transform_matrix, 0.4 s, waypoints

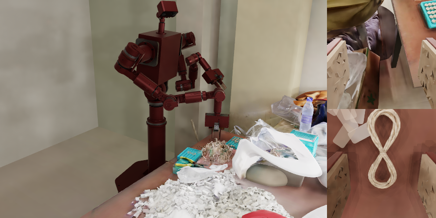R 474 -112 24, 0 0 -100, -96 -28 0, 36. L 422 137 260, 72 -26 -64, -34 -94 0, 37. Base. Head -34 57. Camera 1004 -1876 863, -42 84 -34, 89 45 0
right matrix: 0.285 -0.959 0.003 0.474 -0.959 -0.285 0.003 -0.112 -0.002 -0.003 -1.000 0.024; gripper: 0.036
left matrix: 0.603 -0.340 0.722 0.422 -0.219 -0.940 -0.260 0.137 0.767 -0.002 -0.641 0.260; gripper: 0.037
base: 0.000 0.000 0.000
head: -0.595 0.999

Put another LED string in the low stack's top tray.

right matrix: 0.287 -0.958 0.005 0.474 -0.958 -0.287 -0.002 -0.111 0.003 -0.004 -1.000 0.021
left matrix: 0.603 -0.339 0.722 0.422 -0.219 -0.941 -0.259 0.137 0.767 -0.002 -0.641 0.260; gripper: 0.036
head: -0.593 1.000
